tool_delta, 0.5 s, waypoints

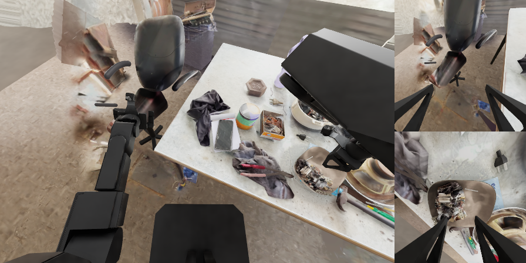R 478 503 176, -3 100 2, 80 1 59, 52. L -248 510 390, -9 52 85, 99 15 2, 99. Base. Camera 615, 1 86 50, 100 -1 0

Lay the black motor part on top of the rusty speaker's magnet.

R482465514502497506501 L500500500
